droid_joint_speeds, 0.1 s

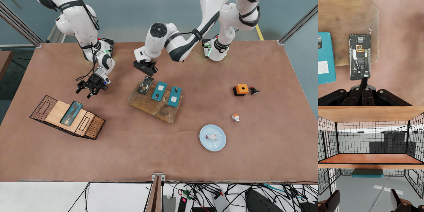R joints 40 23 -5 -161 -120 82 5, 465 -505 177, 91 -40 11, 40 92 -1, 88. L joints -32 22 -30 -107 -4 135 -31, 313 -70 225, -12 -27 -96, -41 -86 30, 0. Camera 824 30 934, -35 -2 -94, 0 100 -2

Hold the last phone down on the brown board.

[-0.01, 0.02, 0.02, 0.01, -0.01, -0.02, 0.00, 0.00, -0.01, -0.01, 0.01, -0.01, -0.03, 0.01, 0.00, 1.00]
